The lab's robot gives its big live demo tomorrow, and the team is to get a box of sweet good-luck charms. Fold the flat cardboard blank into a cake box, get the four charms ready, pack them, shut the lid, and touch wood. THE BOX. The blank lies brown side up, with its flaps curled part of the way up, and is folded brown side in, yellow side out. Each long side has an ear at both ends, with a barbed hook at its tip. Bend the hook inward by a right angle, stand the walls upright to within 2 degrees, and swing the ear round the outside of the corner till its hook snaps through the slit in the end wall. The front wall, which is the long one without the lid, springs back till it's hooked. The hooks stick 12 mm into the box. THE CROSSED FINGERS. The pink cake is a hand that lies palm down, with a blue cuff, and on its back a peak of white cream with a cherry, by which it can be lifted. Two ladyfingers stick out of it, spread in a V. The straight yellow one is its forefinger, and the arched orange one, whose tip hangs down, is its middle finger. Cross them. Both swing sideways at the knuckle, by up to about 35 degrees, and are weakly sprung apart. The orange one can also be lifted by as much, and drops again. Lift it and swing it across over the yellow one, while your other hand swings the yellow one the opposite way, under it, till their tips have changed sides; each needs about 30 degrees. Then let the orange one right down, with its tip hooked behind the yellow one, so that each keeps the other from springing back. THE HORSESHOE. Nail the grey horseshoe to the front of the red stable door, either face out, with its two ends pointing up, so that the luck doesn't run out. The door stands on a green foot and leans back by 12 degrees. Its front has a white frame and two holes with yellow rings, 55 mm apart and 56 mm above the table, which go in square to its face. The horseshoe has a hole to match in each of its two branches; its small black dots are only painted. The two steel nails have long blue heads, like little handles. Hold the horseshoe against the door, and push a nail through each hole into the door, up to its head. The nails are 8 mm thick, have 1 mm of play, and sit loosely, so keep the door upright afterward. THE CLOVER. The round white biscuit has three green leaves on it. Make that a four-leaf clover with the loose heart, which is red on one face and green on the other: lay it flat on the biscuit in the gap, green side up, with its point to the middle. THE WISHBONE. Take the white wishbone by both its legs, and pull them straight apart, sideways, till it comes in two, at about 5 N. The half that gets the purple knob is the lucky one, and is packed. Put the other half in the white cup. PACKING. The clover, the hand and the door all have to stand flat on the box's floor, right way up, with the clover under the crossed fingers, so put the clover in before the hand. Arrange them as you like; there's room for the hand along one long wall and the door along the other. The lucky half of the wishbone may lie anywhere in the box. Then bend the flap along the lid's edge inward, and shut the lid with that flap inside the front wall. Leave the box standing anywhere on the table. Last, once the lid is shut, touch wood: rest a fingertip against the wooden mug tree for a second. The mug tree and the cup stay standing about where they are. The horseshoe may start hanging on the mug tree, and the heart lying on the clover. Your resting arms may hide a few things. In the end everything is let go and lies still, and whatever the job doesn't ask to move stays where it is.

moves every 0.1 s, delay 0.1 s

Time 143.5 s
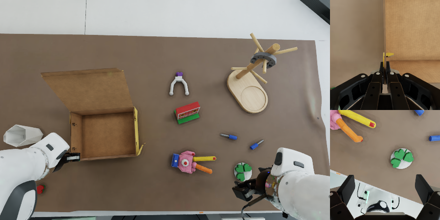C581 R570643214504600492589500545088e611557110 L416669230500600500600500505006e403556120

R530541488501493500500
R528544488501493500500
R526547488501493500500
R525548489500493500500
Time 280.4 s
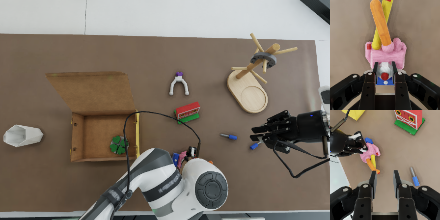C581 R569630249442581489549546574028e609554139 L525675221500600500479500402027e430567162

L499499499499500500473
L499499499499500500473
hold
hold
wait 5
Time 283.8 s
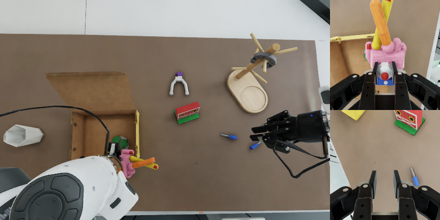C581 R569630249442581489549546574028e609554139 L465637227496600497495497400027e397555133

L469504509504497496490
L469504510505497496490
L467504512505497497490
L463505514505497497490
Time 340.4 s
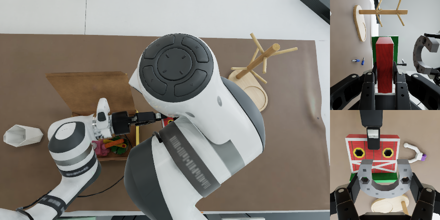C581 R509625271508599507480495598072e573567169 L505640265598507516506400502028e406562166

R491506480495503503490
R490506480495503503490
R490506480495503503490
R491506480495503503490
R491506481495503503490
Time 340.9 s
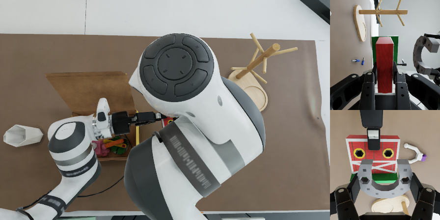C581 R509625271508599507480495598072e573567169 L505640265598507516506400502028e406562166

R492506481495503503490
R492506481495503503490
R492506481495503503490
R492506481495503503490
R492506481495503503490
R493505483495502503490
R497503487497501502490
R501500491
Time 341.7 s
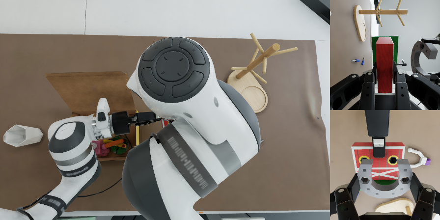C581 R507627268506600503482498598072e573567169 L505640265598507516506400502028e406562166

R502499493
R501498494
R500499495
R500499496
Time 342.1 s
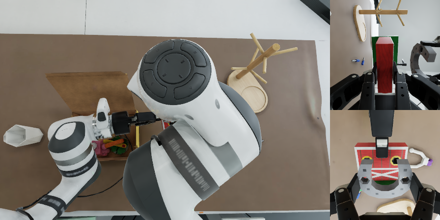C581 R507627267506600503482498598072e574567168 L505640265598507516506400502028e406562166

R500499496
R500499496
R500499496
R500499496
R500505497
R501511498
R500514499
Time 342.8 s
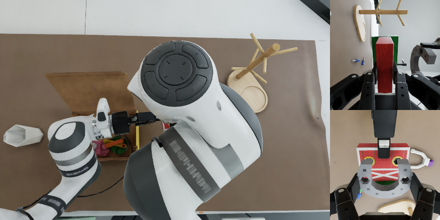C581 R507627266505600502482499598072e574566167 L505640265598507516506400502028e406562166

R500512500
R500510500
R500508500
R500508500
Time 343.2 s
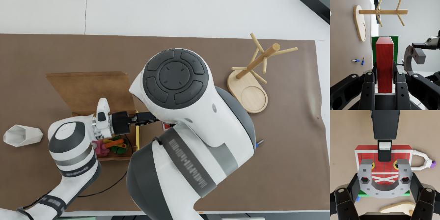C581 R507631266505600502483499598072e574566167 L505640265598507516506400502028e406562166

R500509500
R500509500
R500507500
R500504500
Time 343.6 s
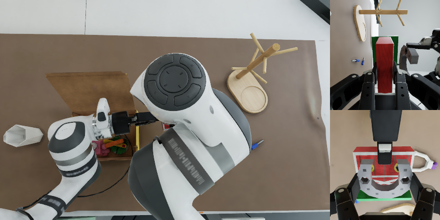C581 R507634266505600502483499598072e574566167 L505640265598507516506400502028e406562166

hold
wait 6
R501504499
R501506498
R501507498
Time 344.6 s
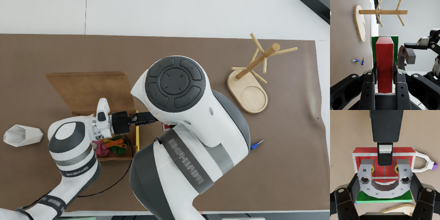C581 R507635266505600502483499598072e575566167 L505640265598507516506400502028e406562166

R501508498
R501507499
R501507499
R500507499
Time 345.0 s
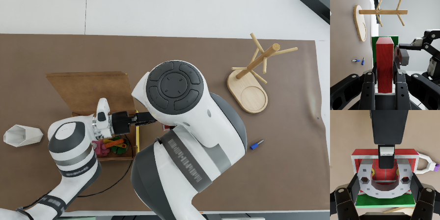C581 R507637265505600502482499598072e575565167 L505640265598507516506400502028e406562166

R500505499
R500503499
hold
hold
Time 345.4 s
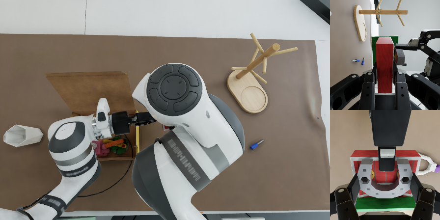C581 R507639265505600502483499598072e575565167 L505640265598507516506400502028e406562166

hold
hold
R501501500499500499516
R501501500499500499516
R501501500499500499516
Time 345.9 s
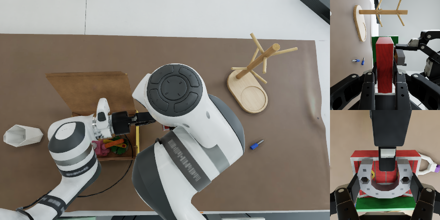C581 R507639265505600502483498598074e575565166 L505640265598507516506400502028e406562166

R501501500499500499512
hold
hold
hold
hold
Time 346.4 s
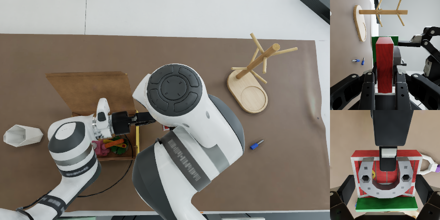C581 R507639265505600502483499598087e575565166 L505640265598507516506400502028e406562166

R499499502
R499499502
R498499503
R498499503
R498499503
R500484502
R502469502
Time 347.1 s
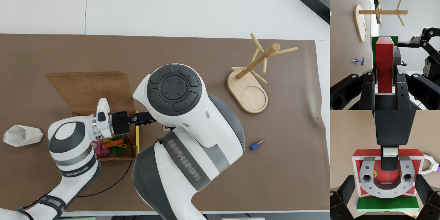C581 R508639264505600501483500598087e575565166 L505640265598507516506400502028e406562166

R513466495501501504500
R523470489501503507500
R534481479500504510500
R542492471500504511500
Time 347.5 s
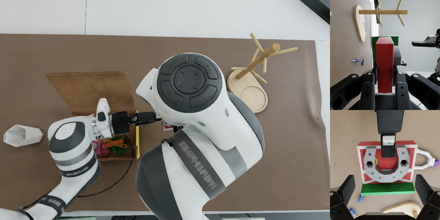C581 R511631264503600501486499599087e578563164 L505640265598507516506400502028e406562166

R544499467501503512500
R545503465502502513500
R546505464502502513500
R546505464503503513500
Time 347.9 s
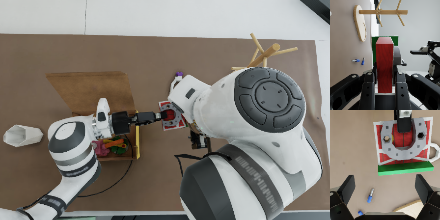C581 R522629257492600501492499600087e588557153 L505640265598507516506400502028e406562166

R546507466503503513460
R546508467503503514460
R543509470503503514460
R543514474503503514470
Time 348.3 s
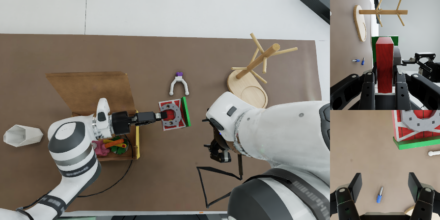C581 R534630249481598502498498600063e597554140 L505640265598507516506400502028e406562166

R543518477503504514486
R537519481503503513493
R536524485503503513500
R535528488504504514500
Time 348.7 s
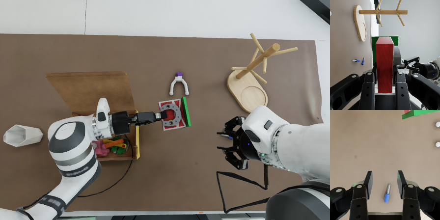C581 R546635244470595503504498600040e605553130 L505640265598507516506400502028e406562166

R532529491504503513500
R532532494504504513500
R531534496503504513500
R530535498503504513500
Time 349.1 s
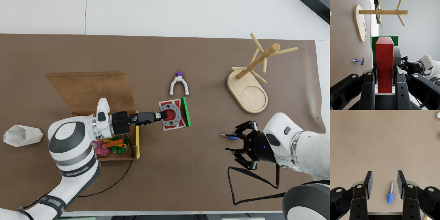C581 R555643243459591506510498600040e609554126 L505640265598507516506400502028e406562166

R531536499504504513500
R531537501504504513500
R531538501504504512500
R530540503503504511500
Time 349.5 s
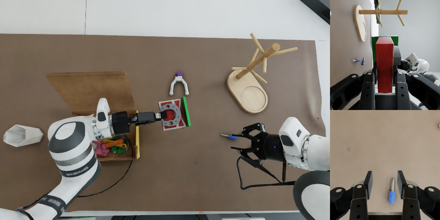C581 R565653243448585510516498599040e611554126 L505640265598507516506400502028e406562166

R529542504503504511500
R527542506502504509500
R520534505502503506500
R516531505502502504500
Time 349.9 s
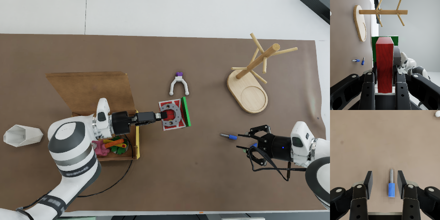C581 R574663243438577514521500598040e612554130 L505640265598507516506400502028e406562166

R513527505502502504500
R512525504502501504500
R512523503502501503500
R511520502502500503500
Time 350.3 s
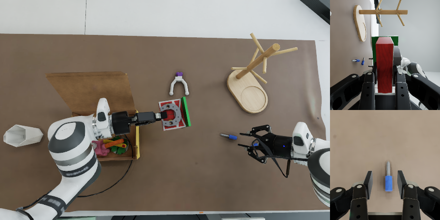C581 R578669245435574516524500597040e611554135 L505640265598507516506400502028e406562166

R508517501501500503500
R507515501501500503500
R506513502
R506513502501499502500
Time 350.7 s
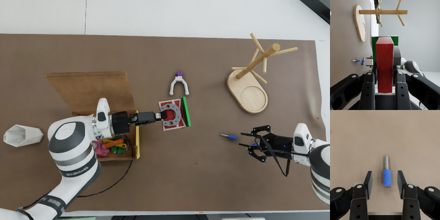C581 R580673245433572517526501597040e610554139 L505640265598507516506400502028e406562166

R506513502501499502500
R505511503
R504508503
R502506504
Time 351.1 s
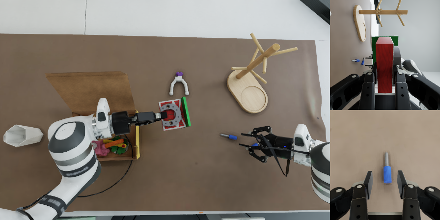C581 R581675244432571518527502596040e610554140 L505640265598507516506400502028e406562166

R501505504
R501505503
R501505503
R501506503
R501506503
R501506503
R502506502
R502505502
R502505502
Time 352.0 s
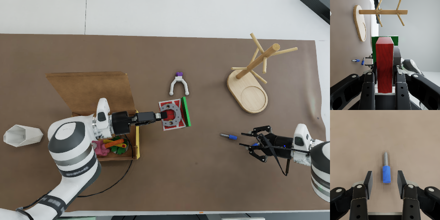C581 R582675245432571518526501596040e610554141 L505640265598507516506400502028e406562166

R501504502
R501503502
R501503502
R501503502
R501504502
R501504502
R501504501
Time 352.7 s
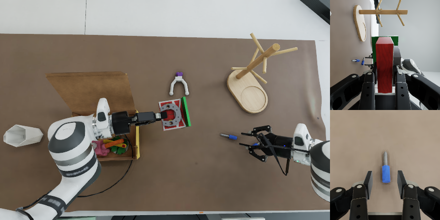C581 R582675245432571518526501597040e609554142 L505640265598507516506400502028e406562166

R501503501
R501502501
R501502501
R501502501
R501502501
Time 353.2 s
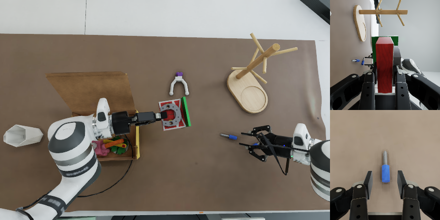C581 R582676245432571518526501597040e609554142 L505640265598507516506400502028e406562166

hold
hold
hold
hold
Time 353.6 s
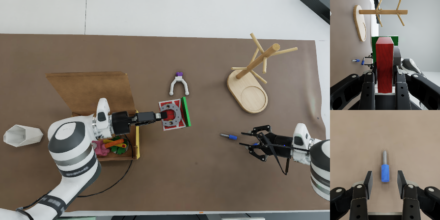C581 R582676245432571518526501597040e609554143 L505640265598507516506400502028e406562166

hold
hold
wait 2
R499508500
R498514500501501500500
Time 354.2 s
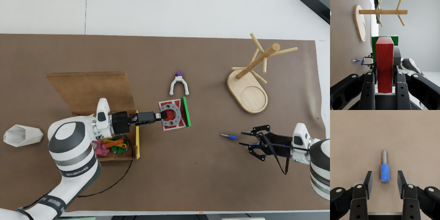C581 R582676245432571518525500597040e609554143 L505640265598507516506400502028e406562166

R499516499
R497518499
R496517499
R495515500
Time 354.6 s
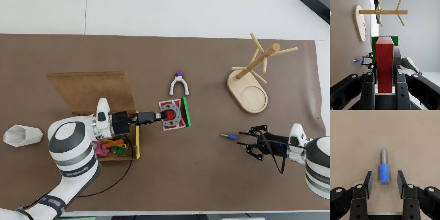C581 R581680246431570519526500597040e607555146 L505640265598507516506400502028e406562166

R496511500
R497509501
R496507502
R495507503
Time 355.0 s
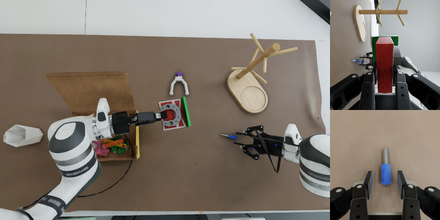C581 R579683246431570518526500597040e605555149 L505640265598507516506400502028e406562166

R494508503
R496508502
R498507501
R500505501
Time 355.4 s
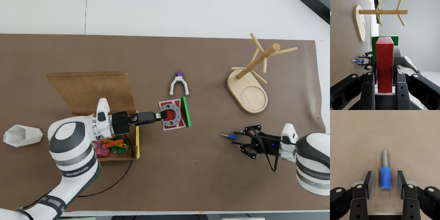C581 R578684246430569518526500597040e604555151 L505640265598507516506400502028e406562166

R500504501
R500502501
R501502501
R501502501
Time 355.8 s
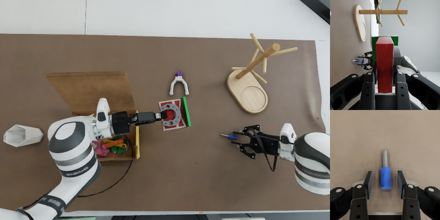C581 R577685246431570518526500597040e603556152 L505640265598507516506400502028e406562166

R502502500
R502502500
R501502500
R501502500
R501502500
R502502500
R502502500
R501502500
R501502499
R501502499
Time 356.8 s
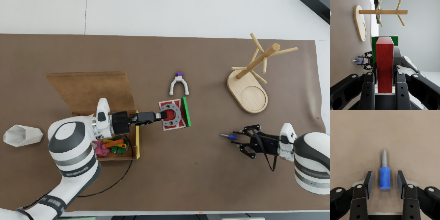C581 R577685246431570519526500597040e603556152 L505640265598507516506400502028e406562166

R501502499
R501502499
R501502499
R501501499
R501501499
R501500498
R501500498
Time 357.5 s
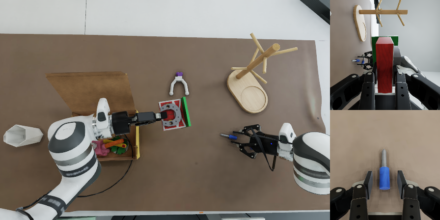C581 R577685247432571519526499597040e603556152 L505640265598507516506400502028e406562166

R501500498
R501500498
R501500498
R501500498
R501500498499501501460
R501500498499501501460
R501500498499501501461
R500500498499500501477
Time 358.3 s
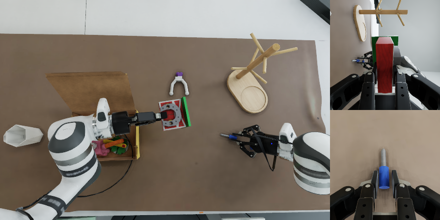C581 R578685247432571519526499596019e603556152 L505640265598507516506400502028e406562166

R500500498499500501486
R499499498499500501486
R499499498499500501486
R499499498
R499499498
R499499498
R499499498
R499499498
R499499498
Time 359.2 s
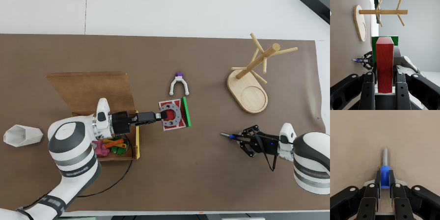C581 R578685247432571519526500596015e603556152 L505640265598507516506400502028e406562166

hold
hold
hold
hold
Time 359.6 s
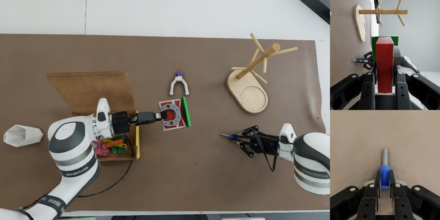C581 R578685246431570519527501596015e603556151 L505640265598507516506400502028e406562166

hold
R499486500500500499490
R498472499499501499490
R491461493494505497490
R484453489491510496490
R478451484489514495490
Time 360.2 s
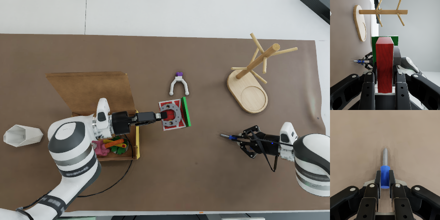C581 R576681246433573516529507595015e605555148 L505640265598507516506400502028e406562166

R474454477487515494490
R475459473486516493490
R477462473486517493490
R478465474486517493490
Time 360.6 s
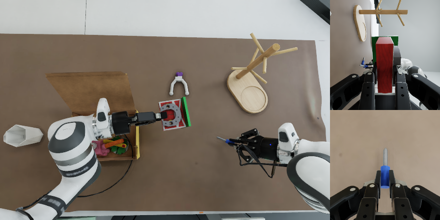C581 R567669241439579512544521587015e610554133 L505640265598507516506400502028e406562166

R479466475486517493490
R479467475485516493490
R479466474484516493490
R479465477484516493490
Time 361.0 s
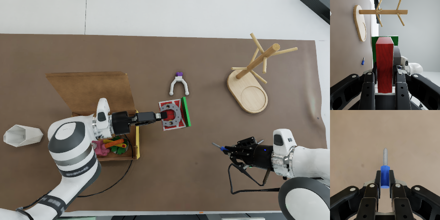C581 R558660233447584507561533572015e610554123 L505640265598507516506400502028e406562166

R479463482484516493490
R479462488484516493490
R479463493484516492490
R479464500483516492490
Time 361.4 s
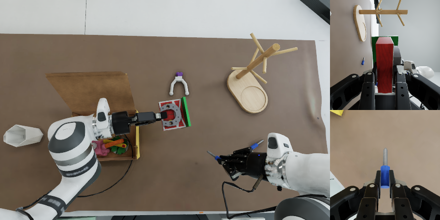C581 R550651226452588498574541553015e608555118 L505640265598507516506400502028e406562166

R478466505483516492490
R478468514483515492490
R477471521483515492490
R476474529482515491490
